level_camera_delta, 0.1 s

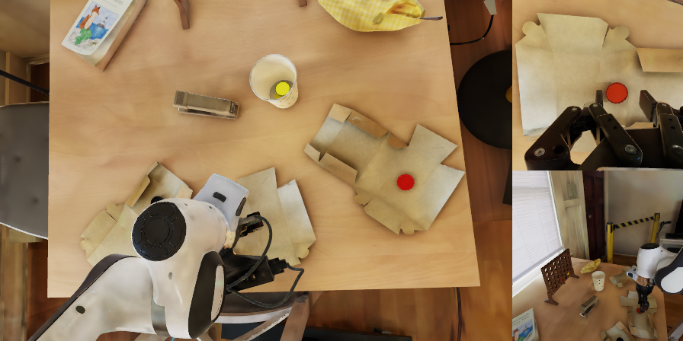R -234 806 -15, 0 100 -2, -95 -1 -31, 50. Camera 848, -24 96 12, 97 24 0

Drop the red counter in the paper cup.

R499510501503500500499
